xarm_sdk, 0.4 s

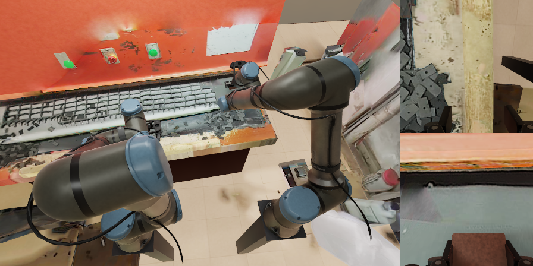R 737 -223 74, 57 5 -82, 8 -100 0, 55. L 363 262 62, 0 0 -100, -100 -8 0, 61. Camera -178 41 967, 56 -4 -83, -8 -100 -1
right.set_servo_cartesian([737.1, -222.9, 73.8, 179.9, -35.2, 4.8])
right.set_gripper_position(536)
left.set_servo_cartesian([363.3, 262.4, 62.1, -179.9, 0.0, -85.4])
left.set_gripper_position(596)

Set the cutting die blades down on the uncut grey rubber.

right.set_servo_cartesian([737.0, -223.1, 68.4, 179.9, -34.9, 4.9])
right.set_gripper_position(681)
left.set_servo_cartesian([363.3, 262.3, 62.1, -179.9, -0.1, -85.5])
left.set_gripper_position(597)
